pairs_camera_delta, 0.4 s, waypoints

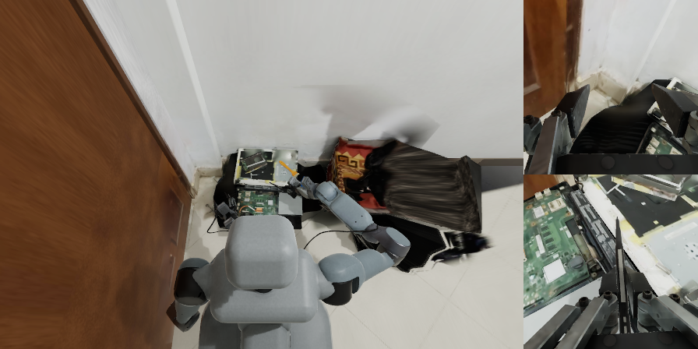R 110 76 1505, -63 -2 78, 50 -78 39, 9. L -205 113 1380, -46 -59 67, 79 -61 0, 65. Camera 1631, -2 -47 -88

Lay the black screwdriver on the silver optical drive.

R: position x=+18 y=+44 z=-25 rotation rx=+0.8 ry=+1.6 rz=+3.5 grip=-9 | L: position x=+0 y=+0 z=+0 rotation rx=+0.0 ry=+0.0 rz=+0.0 grip=-1
